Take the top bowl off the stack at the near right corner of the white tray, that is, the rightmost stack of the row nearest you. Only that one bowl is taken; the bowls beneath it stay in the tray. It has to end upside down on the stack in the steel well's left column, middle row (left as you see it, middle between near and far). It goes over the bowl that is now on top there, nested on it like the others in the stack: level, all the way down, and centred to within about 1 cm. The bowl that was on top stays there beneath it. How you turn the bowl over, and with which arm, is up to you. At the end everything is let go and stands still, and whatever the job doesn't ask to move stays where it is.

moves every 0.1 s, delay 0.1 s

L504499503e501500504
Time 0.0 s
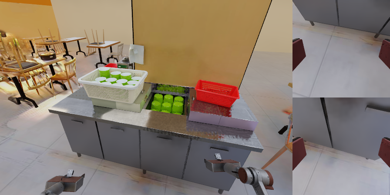C530 R603701392500569573600497502085e609660255 L391711374498567574600504499084e386663236 E500530

L512499511498501498500e502500514
L527496522497504495500e505499528
L542490533497506493500e509497541
L555482540496508492500e512493553
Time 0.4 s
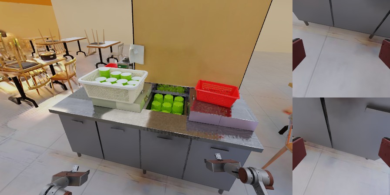C530 R603701392500569573600497502085e610660255 L400709381504569572600498496084e388662245 E500530

L567472545495510492500e514487564
L578460547494513492500e516480573
L586448545494517493500e517471578
L589436539494519494500e518461580
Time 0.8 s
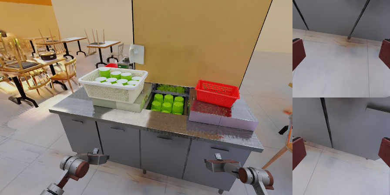C530 R603701392500569573600497502085e609660255 L431696399525573563597485479084e394655272 E500530

L586426530495521496500e519451578
L585419518495523499500e521442574
L577415508495523501500e521434569
L565414497496523504500e520429559
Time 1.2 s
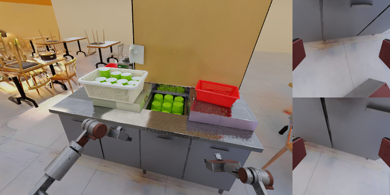C530 R603701392500569573600497502085e609660255 L468665409546577544584477451084e402633304 E500530

L554413490497522506500e519425551
L545419481497521507500e519424541
L532428477498519508500e516429530
L523435476499517509500e515433522
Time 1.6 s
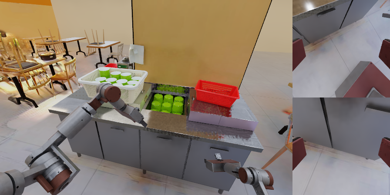C530 R603701392500569573600497502085e609660255 L491630402550583523566481427084e410603324 E500530

L516444478499514508500e513442514
L510456480499511507500e511452509
L505467486500507505500e506466505
L502482492500504502500e503482502
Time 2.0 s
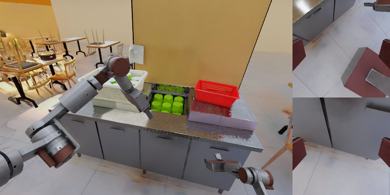C530 R603701392500569573600497502085e609660255 L498609393544589513552486416084e415580330 E500530

L500494498e501494501
hold
L499501501
L499502501
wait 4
R497496502e498500502
R489483507e494498510
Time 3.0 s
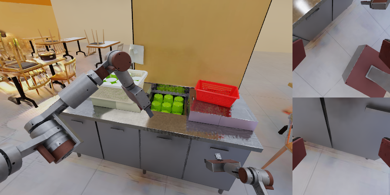C530 R603700392500569573600497502085e608660257 L498606391543590512550487415084e416576331 E500530

R479466514500498500500e488496520
R471450519500497500500e483493530
R466436520e478490537
R464425517500498500500e474486542
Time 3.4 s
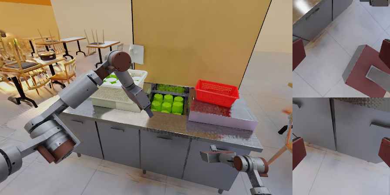C530 R594684398499569572600497504084e603658266 L498606391543590512550487415084e416576331 E500530

R465419511e472482544
R466415505e471478544
R469415497501501500500e471475542
R472418490e472473539
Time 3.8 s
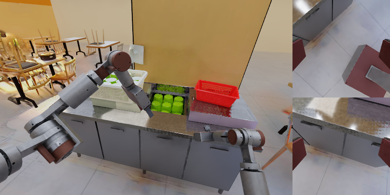C530 R579650401498569572600497506084e592650284 L498606391543590512550487415084e416576331 E500530

R476426485501502501500e474472535
R480435483501503502500e476473530
R484449482e480477523
R488463485501501502500e486482517
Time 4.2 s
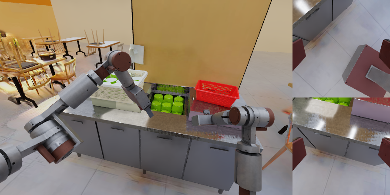C530 R570621394499569573600499502084e581639297 L498606391543590512550487415084e416576331 E500530

R493479491e492490509
R498492497e497496504
R499498499
hold
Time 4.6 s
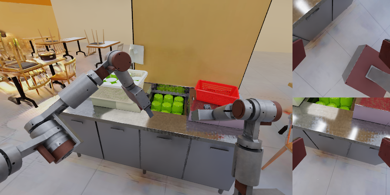C530 R567613390499568573600500502084e578635301 L498606391543590512550487415084e416576331 E500530

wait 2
B505502500
B510503500
B514505500
B518506499
B519507499
